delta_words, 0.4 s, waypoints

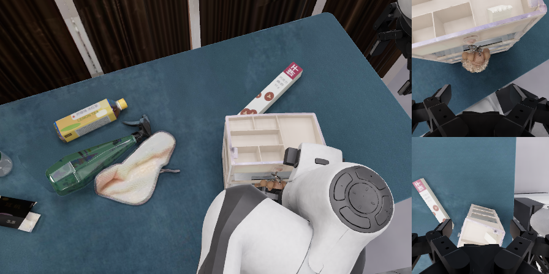R 330 476 370, 2 100 -1, 30 -2 -95, 85. L 160 651 177, 0 97 25, 98 6 -20, 85. Camera 887, 0 89 45, 100 0 0

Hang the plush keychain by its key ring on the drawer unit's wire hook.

done
